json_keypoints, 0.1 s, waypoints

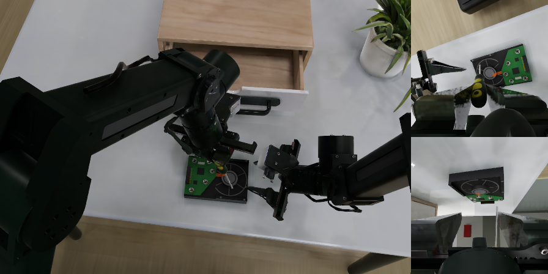R 358 -82 87, 21 80 -57, -97 25 -1, 57. L 344 3 189, -11 -28 -95, 33 89 -30, 19. Camera 81 12 817, 44 3 -90, 9 -100 1
{"right": {"points": [332.7, -177.3, 155.2, 394.9, -91.1, 87.5, 320.1, -72.0, 87.0]}, "left": {"points": [357.6, 36.7, 303.1, 351.0, 20.4, 182.8, 337.9, -14.6, 194.6]}}

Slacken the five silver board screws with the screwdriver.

{"right": {"points": [343.9, -164.4, 131.8, 402.6, -81.2, 57.1, 326.2, -63.9, 57.4]}, "left": {"points": [356.1, 37.0, 305.6, 349.5, 20.5, 186.5, 342.7, 2.3, 191.1]}}
